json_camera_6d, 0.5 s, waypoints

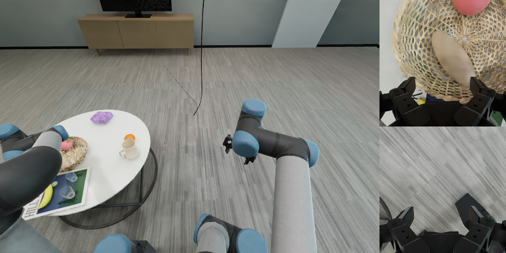R 214 139 744, 0 70 71, 76 46 -46, 85. L -785 197 905, -4 62 78, 91 -30 29, 85. Camera 881, 0 -70 -72
{"right": {"position": [0.214, 0.139, 0.744], "rotation": [0.652, -0.540, 0.532, 0.758, 0.462, -0.461], "gripper": 0.085}, "left": {"position": [-0.785, 0.197, 0.905], "rotation": [-0.413, -0.725, 0.551, 0.909, -0.299, 0.288], "gripper": 0.085}}

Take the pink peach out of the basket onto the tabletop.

{"right": {"position": [0.214, 0.139, 0.744], "rotation": [0.652, -0.540, 0.532, 0.758, 0.462, -0.461], "gripper": 0.085}, "left": {"position": [-0.800, 0.073, 1.008], "rotation": [-0.278, -0.835, 0.474, 0.958, -0.202, 0.204], "gripper": 0.085}}
